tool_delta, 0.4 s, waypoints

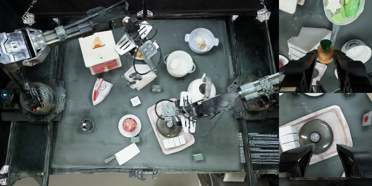R 141 842 113, -35 94 0, -1 0 100, 47. L -13 756 359, 19 98 -11, 74 -7 67, 26. Camera 925, -1 97 24, 100 1 0

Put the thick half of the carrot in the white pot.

R500500500500500500499 L404619536478498463493
